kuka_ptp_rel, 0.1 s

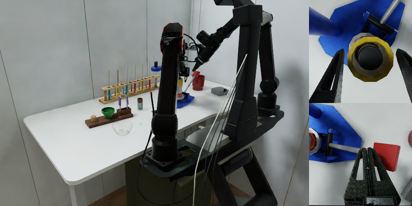R joints 18 101 -59 9 -1 -3, 381 -209 167, 54 19 -82, 34 -94 1, 0. L joints -49 130 -102 23 3 2, 356 -70 137, 38 -43 -82, -75 -66 0, 60. Camera -496 756 501, 73 -57 -39, -61 -79 0

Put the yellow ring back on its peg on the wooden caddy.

L: PTP_REL {A1 0.02, A2 -0.01, A3 0.16, A4 -0.15, A5 -0.18, A6 0.28}
L: GRIP(48.5)
